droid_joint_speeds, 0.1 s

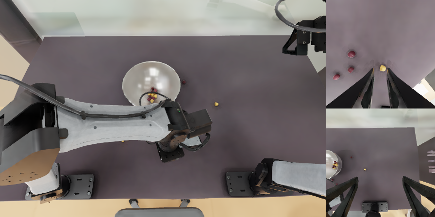R joints -14 78 99 -84 -6 -12, 279 -357 310, 47 0 -88, 0 -100 0, 98. L joints -72 112 77 -56 0 1, 107 -23 32, -1 2 -100, -96 -29 0, 29. Camera -33 -2 617, 45 -2 -89, -2 -100 1

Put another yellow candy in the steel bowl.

[0.00, 0.00, 0.00, 0.00, 0.00, 0.00, 0.00, -0.01, 0.04, -0.06, 0.10, 0.00, -0.02, 0.69]
